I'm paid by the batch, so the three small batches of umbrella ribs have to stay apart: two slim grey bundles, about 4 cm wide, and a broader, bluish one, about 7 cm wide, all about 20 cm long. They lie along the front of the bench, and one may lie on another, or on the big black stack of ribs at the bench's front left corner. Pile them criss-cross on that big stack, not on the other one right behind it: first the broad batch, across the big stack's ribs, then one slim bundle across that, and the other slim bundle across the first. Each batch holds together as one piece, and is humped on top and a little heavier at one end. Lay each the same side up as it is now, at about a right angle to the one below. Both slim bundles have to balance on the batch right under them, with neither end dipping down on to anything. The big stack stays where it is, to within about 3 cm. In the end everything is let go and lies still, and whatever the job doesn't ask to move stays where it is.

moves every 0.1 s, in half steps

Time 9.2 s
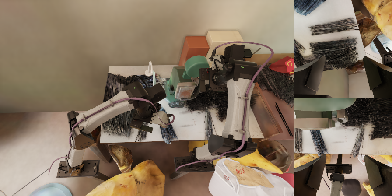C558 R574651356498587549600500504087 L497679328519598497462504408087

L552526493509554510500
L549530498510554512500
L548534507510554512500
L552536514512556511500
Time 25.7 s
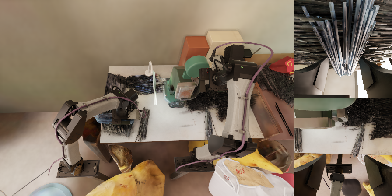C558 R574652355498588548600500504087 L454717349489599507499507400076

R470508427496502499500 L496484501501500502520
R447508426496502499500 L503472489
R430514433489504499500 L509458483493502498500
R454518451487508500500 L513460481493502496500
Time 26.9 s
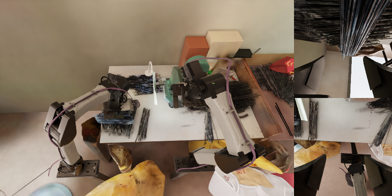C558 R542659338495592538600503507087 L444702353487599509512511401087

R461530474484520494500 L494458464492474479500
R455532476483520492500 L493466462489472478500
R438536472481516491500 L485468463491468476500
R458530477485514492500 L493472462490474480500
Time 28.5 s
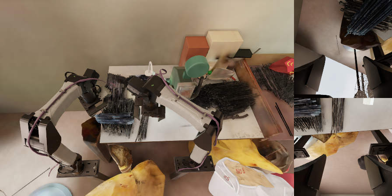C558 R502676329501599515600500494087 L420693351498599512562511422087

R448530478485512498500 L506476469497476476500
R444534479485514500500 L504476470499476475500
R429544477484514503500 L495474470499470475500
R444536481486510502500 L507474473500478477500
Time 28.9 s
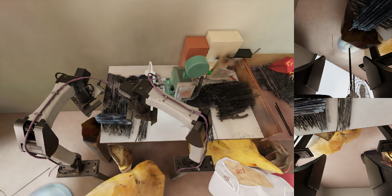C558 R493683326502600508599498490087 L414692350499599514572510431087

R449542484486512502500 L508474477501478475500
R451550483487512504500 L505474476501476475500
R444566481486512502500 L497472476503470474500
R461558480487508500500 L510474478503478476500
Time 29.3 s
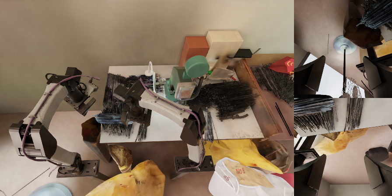C558 R486689325500600503599501486087 L408690349500599517580510441087

R478570483489506497500 L504472478505474476500
R492580488493506498500 L494470481507468473500
R497564490495504497500 L501474483507472475500
R494538493 L497470484509470474500
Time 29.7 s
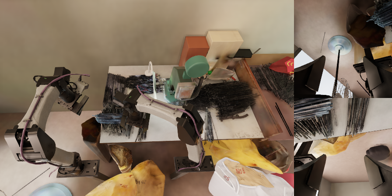C558 R485699324501600501599499484087 L401688348500598520589509455087

R491512497 L499468488511468474500
R498510492 L503472491511472474500
R503510489494502495500 L504470493512474476500
R505510488494502493500 L512470497514478477500
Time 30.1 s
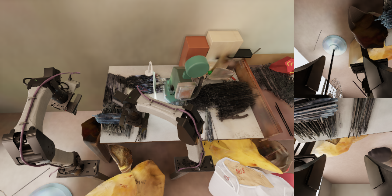C558 R483700325498600502599502484087 L395686346500597523595507470087

R506510486494502493500 L510468499515478479500
R507510488494502493500 L513468502515480479500
R507510488494502493500 L524472505515488479500
R507510488494502493500 L525472507515490481500
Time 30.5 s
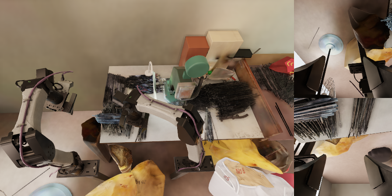C558 R483700325498600502599502484087 L391685345499597524598506479087

R507510488494502493500 L526470509515492481500
R507510488494502493500 L523470508515490481500
R507510488494502493500 L522470510515488481500
R507508490496500493500 L520468513518488482500
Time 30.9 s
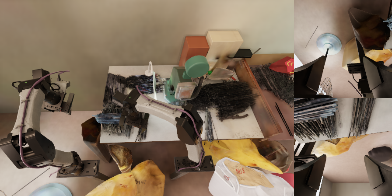C558 R483700325499600501599502483087 L389685344499597525599505485087

R507504490496500495500 L525468514518492482500
R510502491 L530468516518496484500
R510502493 L534468517516500485500
R510502493 L535470519516500485500
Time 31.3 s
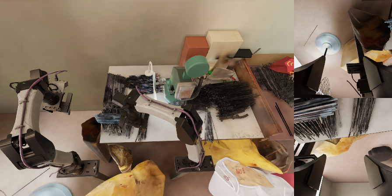C558 R483701325499600501599501483087 L388685343498597526599505489087

R510502493 L535470519516500485500
R510502493 L535470519516502485500
R510502493 L535470519516502485500
R510502493 L535470519516502485500
R508500493 L535470519516502485500
R508500493 L535470519516502485500
R505500496 L535470519516502485500
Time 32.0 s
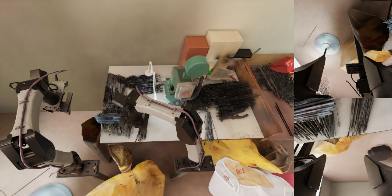C558 R484701324500600500599500483087 L388684344499596527599504489087

R505500496 L532472518515502487500
R503498497 L525478514511502488500
R503500497 L519488509506502492500
R503498497 L514496506502502493500
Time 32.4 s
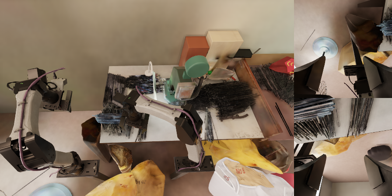C558 R484701324500600500599500483087 L390681345502595532599502490087

R503498497 L512496505503502495500
L512496505503502495500
R503498497 L512496505
L512496505
L512496505
L512496505
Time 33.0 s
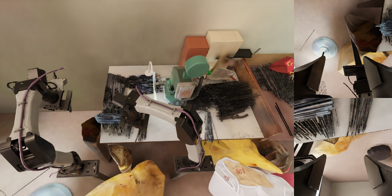C558 R484701324501600500599499483087 L391681345503595532599501490087

L510496505
L507496504
L503498503
hold
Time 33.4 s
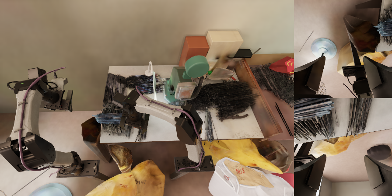C558 R484701324501600500599499483087 L391681346504594533599499489087

hold
hold
R510518512500500500479
R521536521502500499479
R533556534504500501487
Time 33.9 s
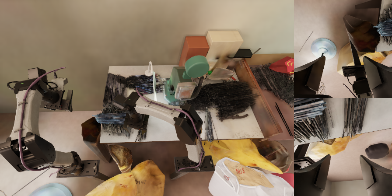C558 R487705322506600497598494483066 L392681346504594533599499489087

R529562550509500508500
R516544556512498513500
R506540557515496516500
R499534554517494516500
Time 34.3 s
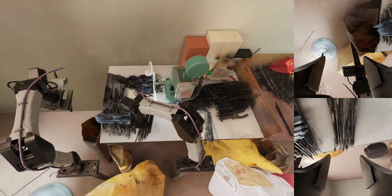C558 R494716325507600495598492482066 L392681346504594533599499489087

R503536551515496514500
R498520549515496514500
R492520544514496513500
R490520538514496511500
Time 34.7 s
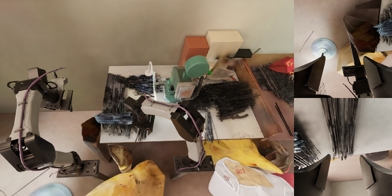C558 R495721328505600497598495482066 L392681346504594533599499489087

R494524535513496509500
R496524535510496507500
R498522534510498507500
R497524532510498505500
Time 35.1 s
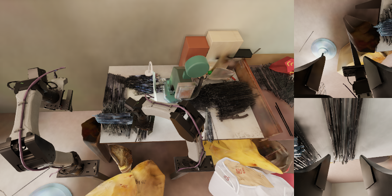C558 R495723329503600498598497482066 L392681346504594533599499489087

R498526530509498503500
R498526530509498503500
R498528530509498503500
R500524527507498502500
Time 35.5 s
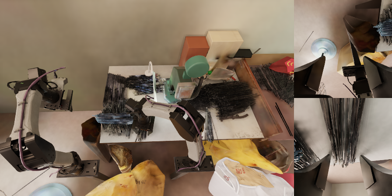C558 R495725329502600499598498482066 L392681346504594533599499489087

R498518528507498502500
R498516528507498502500
R498516530507498502500
R498516530507498502500
R498516528507498502500
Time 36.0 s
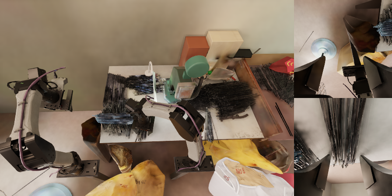C558 R495725329502600499598498483066 L392681346504594533599499489087

R498516528507500502500
R498516528507500502500
R498516528507500502500
R498516528507500502500
R498516528507500502500
R500514527508500500500
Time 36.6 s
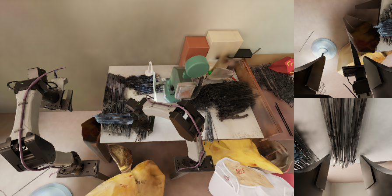C558 R495725329501600498599499483066 L392681346504594533599499489087

R500514523508500500500
R500514521508500498500
R502514520508502498500
R502514520508502498500
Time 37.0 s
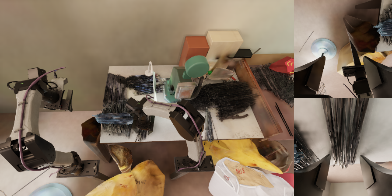C558 R495725330500600498599499484066 L392681346504594533599499489087

R502514520508502498500
R502514520508502498500
R502514520508502498500
R501514518508502498500
R501514518508502498500
R502512520508502498500
R502514520508502498500
R501506510504502499491
R500500500500500500491
R500500500500500500460
R498500499500500500460
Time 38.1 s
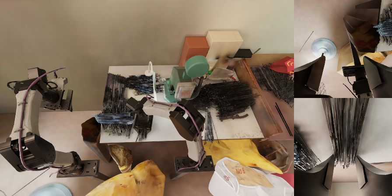C558 R495725330500600498599500484046 L392681346504594533599499489087

R498500501502500499460
R498500501502500499460
R498500499502500499460
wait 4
R494484500
R489468499
R479436498
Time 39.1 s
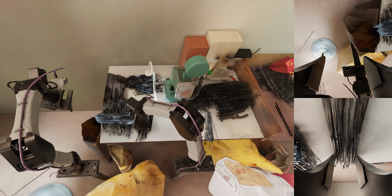C558 R495725330500600498599499484046 L392681346504594533599499489087

R468406497
R449382498501494502490
R443378498498490501490
R442400502494486500490
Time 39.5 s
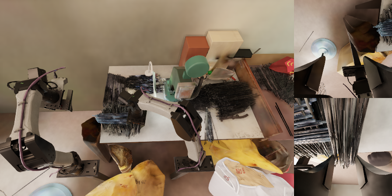C558 R483710334495600503599505487046 L392681346504594533599499489087

R446422501491484497490
R457442496490482495490
R456454492489480497490
R459458487489482499490
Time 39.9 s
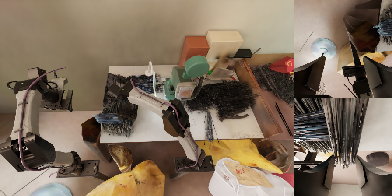C558 R473705339496600502600505492046 L392681346504594533599499489087

R460462485490482501490
R466464483490484501490
R481466477492488500490
R486470473492490500490
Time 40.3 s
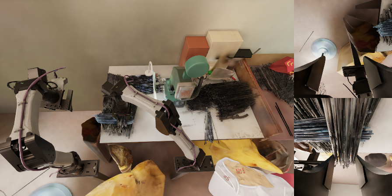C558 R466705342495600502600505497046 L392681346504594533599499489087

R490472472492492500490
R482474476492494502490
R483476478493494504490
R484478475493494504490
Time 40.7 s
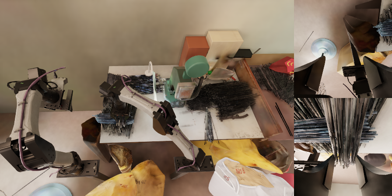C558 R464706342496600501600504498046 L392681346504594533599499489087

R484476475495494504490
R481474477495496506490
R485474477495496506490
R491472476493496504490
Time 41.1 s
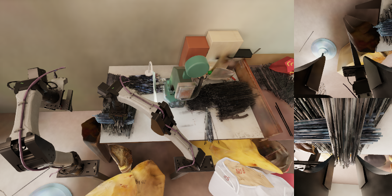C558 R462706341495600502600505499046 L392681346504594533599499489087

R495470476493496504490
R498470478493498504490
R500470477495498504490
R500470477495498504490
R500470477495498504490
R499470475493496504490
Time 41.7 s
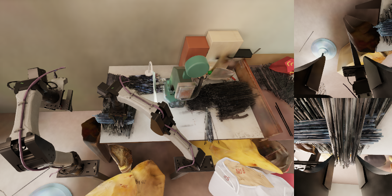C558 R461706341495600502600505499046 L392681346504594533599499489087

R499470475493496504490
R498470478495498504490
R497472482
R497472484
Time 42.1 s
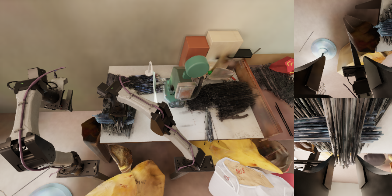C558 R462706341496600500600504499046 L392681346504594533599499489087

R497472484
R497472484
R497472484
R497472484
R498472486
R496474487
R497474490
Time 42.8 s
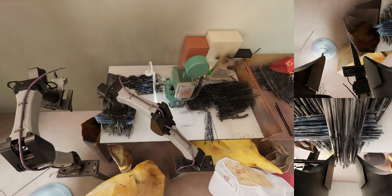C558 R461706340496600499600504500046 L392681346504594533599499489087

R497474490
R497474490
R497474490
R497474490
R497474490
R497474490
R497474490
R497474490
R497474490
R493486490
R488496487499498504490
R483506486499496502490
R481516487
R483516491
R482522495
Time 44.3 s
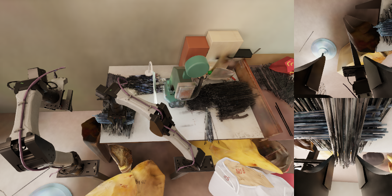C558 R460707338496600499600504501046 L392681346504594533599499489087

R484524494
R484528494
R484524494496500501490
R482522495
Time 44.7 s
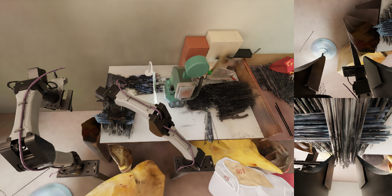C558 R460710337497600498600503502046 L392681346504594533599499489087

R482520495
R480514495
R480506495500500506490
R482506497
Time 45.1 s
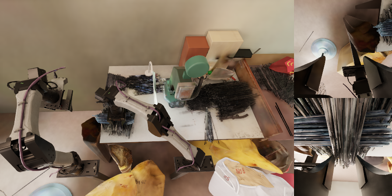C558 R459712337498600498600503502046 L392681346504594533599499489087

R486506496
R487504498
R487502498
R487502498
R487502498
R487502498
R487502498
R487500498
R487502498
R487500498
R487500498
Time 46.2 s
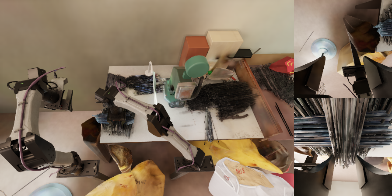C558 R459713337498600498600502502046 L392681346504594533599499489087

R493502498499500502529
R500502500500500500529
R500472500503500503539
R498440501505500509515
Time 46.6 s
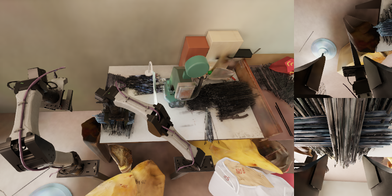C558 R459713337498600498600502502078 L392681346504594533599499489087

R517402493505500511509
R540370486505500509500
R580358474501502502500
R609360466499502498500
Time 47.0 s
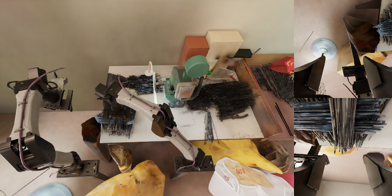C558 R461701336494600500600506502086 L392681346504594533599499489087

R618388463496502495500
R614418470496502493500
R604440478496502493500
R575462484496500495500
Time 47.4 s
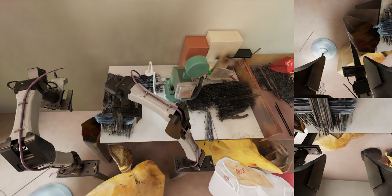C558 R476687331496600499600504500086 L392681346504594533599499489087

R576462482
R584458480499500498500
R597452476
R573452487
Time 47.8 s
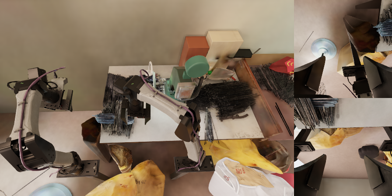C558 R487684328499600497600501499086 L392681346504594533599499489087

R575458484
R582468480
R599472475499500498500
R577470484
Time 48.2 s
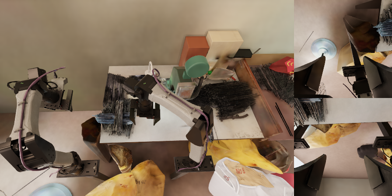C558 R497680325499600498600501498086 L392681346504594533599499489087

R576472482
R583478478502498499500
R600482473502500499500
R580480481
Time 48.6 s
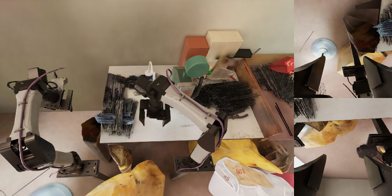C558 R510676323497600499600503496086 L392681346504594533599499489087

R580484483
R586492481504498499500
R600498479504498499500
R578492483
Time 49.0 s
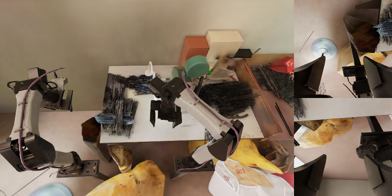C558 R522675321496600500600504494086 L392681346504594533599499489087

R579494485506496500500
R585504485
R601510483503498495500
R577504486
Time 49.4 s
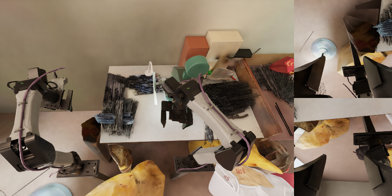C558 R532676320495600502600505492086 L392681346504594533599499489087

R577506484503494497500
R583512486501494496500
R600518485500496494500
R575510484501494496500
